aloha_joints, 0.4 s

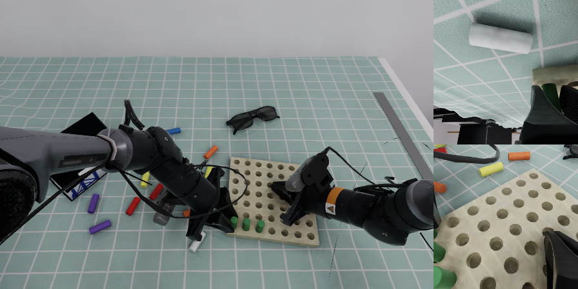R joints 16 109 -28 -37 -46 10, 331 -113 25, 58 60 -55, 72 -70 -1, 0. L joints -34 113 -64 -53 49 -64, 253 -3 34, -20 -59 -78, 95 -31 -1, 21. Camera 25 32 554, 63 -2 -78, -2 -100 2
[-0.590, 1.969, -1.111, -0.922, 0.861, -1.123, 0.21, 0.272, 1.896, -0.489, -0.641, -0.808, 0.173, 0.00]

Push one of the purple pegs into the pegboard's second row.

[-0.571, 1.801, -1.032, -0.805, 0.798, -1.071, 0.21, 0.275, 1.893, -0.494, -0.654, -0.777, 0.189, 0.00]
